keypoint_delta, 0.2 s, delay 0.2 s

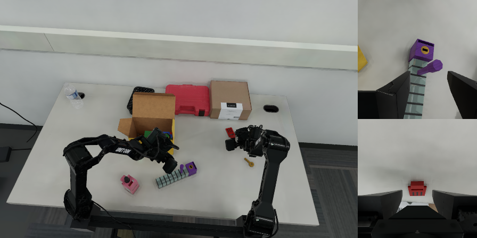R 353 1097 586, -17 75 64, -97 -1 -25, 50. L -10 960 402, 64 77 9, 51 -33 -80, 41. Camera 1136, 2 84 55, 100 -2 0

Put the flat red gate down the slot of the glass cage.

R499507507504500502495500499 L500500500502499497498502504
